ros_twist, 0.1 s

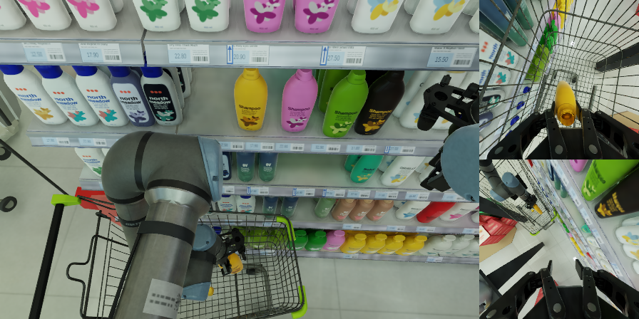R 421 -338 139, 1 3 -100, 85 -53 -1, 53. L 379 89 -463, 3 -17 -99, -93 -37 4, 44. Camera 132 4 656, 51 4 -86, 5 -100 -2

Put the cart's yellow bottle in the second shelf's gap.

right_twist: {linear: {x: 0.008, y: 0.246, z: -0.112}, angular: {x: 0.57, y: -0.32, z: 0.07}}
right_gripper: {position: 0.058}
left_twist: {linear: {x: 0.000, y: 0.001, z: 0.274}, angular: {x: 0.05, y: 0.05, z: 0.46}}
left_gripper: {position: 0.004}
